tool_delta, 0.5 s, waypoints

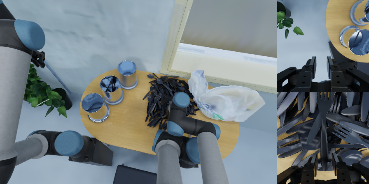R 201 909 307, -1 100 3, 93 0 36, 26. L -447 534 434, 0 100 -2, 97 0 -23, 20. Camera 975, 0 88 48, 100 -1 0

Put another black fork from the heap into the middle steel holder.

R500499500500500500474 L500500500
